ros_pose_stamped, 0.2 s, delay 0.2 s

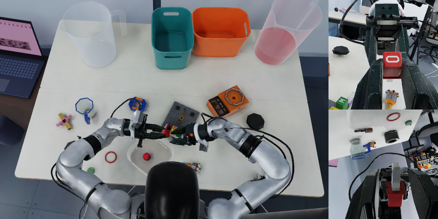R 245 -9 182, -2 83 -56, -97 11 20, 30. L 251 24 204, -10 -99 8, -97 12 19, 17. Camera -16 21 990, 41 1 -91, 5 -100 1
right_pose: {position: {x: 0.2453, y: -0.0089, z: 0.1817}, orientation: {x: -0.555, y: 0.688, z: 0.373, w: 0.283}}
right_gripper: {position: 0.0297}
left_pose: {position: {x: 0.2508, y: 0.0240, z: 0.2043}, orientation: {x: 0.500, y: -0.456, z: 0.438, w: 0.592}}
left_gripper: {position: 0.0166}

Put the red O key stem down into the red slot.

right_pose: {position: {x: 0.2461, y: -0.0001, z: 0.1750}, orientation: {x: -0.551, y: 0.690, z: 0.372, w: 0.284}}
right_gripper: {position: 0.0307}
left_pose: {position: {x: 0.2508, y: 0.0240, z: 0.2044}, orientation: {x: 0.499, y: -0.456, z: 0.437, w: 0.592}}
left_gripper: {position: 0.0003}
